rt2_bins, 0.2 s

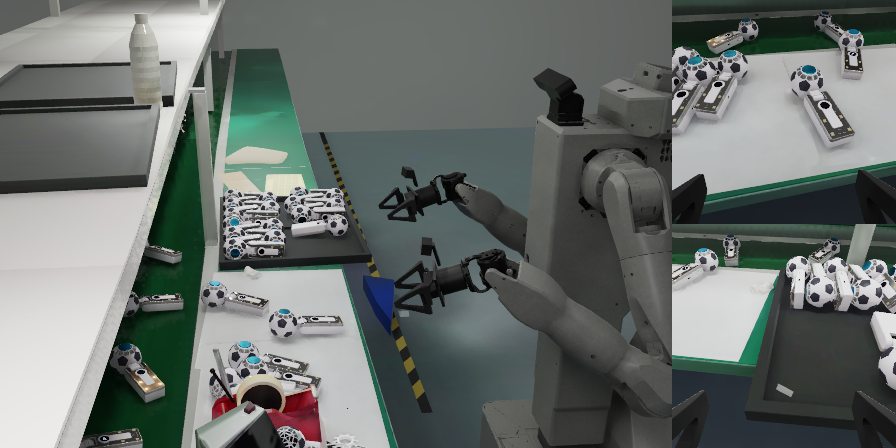R 490 -267 137, 95 15 -29, 15 -99 -2, 89. L 541 301 144, 93 -16 -33, -17 -99 2, 89. Base. Camera 797 1823 867, -7 -94 -34, -100 8 0

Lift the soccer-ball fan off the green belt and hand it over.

0 128 129 145 124 122 130 3 128 132 146 135 123 129 2 128 128 128
